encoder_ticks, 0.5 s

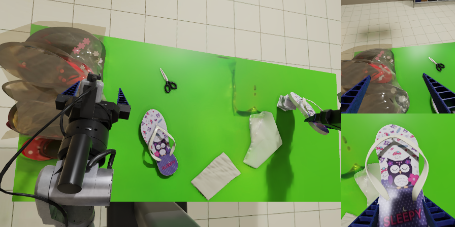R joints -40 -73 28 -49 -80 79 -93, 349 -584 163, 8 -3 -100, -30 -95 0, 70. L joints -8 10 8 -138 16 83 93, 441 228 274, 81 -12 -57, -15 -99 -1, 103. Camera 298 196 883, 12 -25 -96, -3 -97 25
1598,1221,2361,1496,1139,2948,991,70,1958,2158,2143,484,2226,2988,3104,103

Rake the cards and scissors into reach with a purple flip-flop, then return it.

1721,1159,2326,1343,1094,2916,1058,30,1958,2158,2143,484,2226,2988,3104,103
